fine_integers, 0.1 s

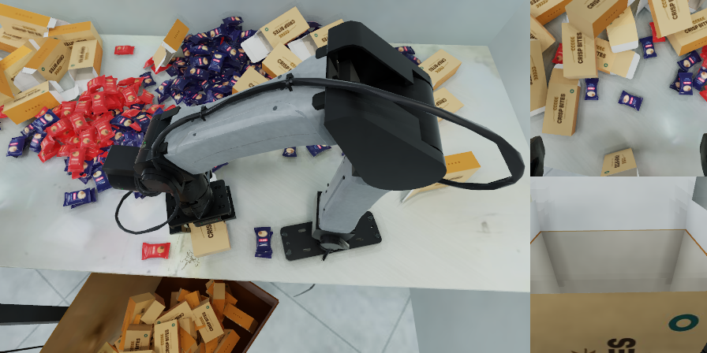R 60 -161 64, -10 1 -100, 7 -100 -1, 67. L 278 441 315, 49 -1 -87, 0 -100 1, 98. Camera -121 -246 599, 43 -7 -90, -18 -98 -1
5992,-16138,6444,-31264,-1093,1516,6691,27751,44070,31481,30235,34,8006,9820

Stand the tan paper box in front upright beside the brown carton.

7022,-15915,9246,-30445,-1174,-1835,6540,27748,44068,31484,30234,35,8006,9820
